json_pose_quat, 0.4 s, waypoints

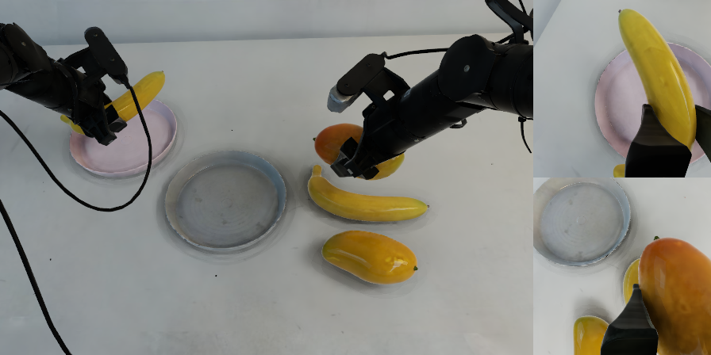R 411 -57 102, 32 41 -85, 77 -64 -2, 60. L 513 306 89, 50 -18 -85, -76 -56 -33, 37. Camera 1 42 564, 62 3 -78, 1 -100 -4
{"right": {"position": [0.411, -0.057, 0.102], "rotation": [0.123, -0.871, -0.408, -0.242], "gripper": 0.060}, "left": {"position": [0.513, 0.306, 0.089], "rotation": [0.045, -0.839, 0.468, -0.274], "gripper": 0.037}}

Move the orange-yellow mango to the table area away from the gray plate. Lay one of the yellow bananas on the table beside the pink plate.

{"right": {"position": [0.521, -0.116, 0.090], "rotation": [0.072, -0.930, -0.243, -0.268], "gripper": 0.019}, "left": {"position": [0.542, 0.437, 0.088], "rotation": [0.095, -0.900, 0.334, -0.265], "gripper": 0.000}}
